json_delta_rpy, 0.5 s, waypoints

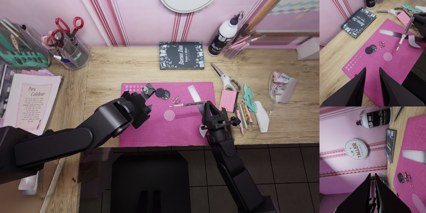R 470 -250 132, 97 23 2, -2 17 -99, 9. L 469 -17 167, 43 -43 -79, -76 -65 -6, 31. Camera 368 -53 613, 19 -2 -98, -1 -100 2

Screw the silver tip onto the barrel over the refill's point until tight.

{"right": {"position": {"x": 0.0, "y": 0.0, "z": -0.2}, "grip": 0.00}, "left": {"position": {"x": 14.7, "y": 70.4, "z": -55.7}, "rotation": {"roll": -5.4, "pitch": -3.3, "yaw": 31.9}, "grip": 0.32}}
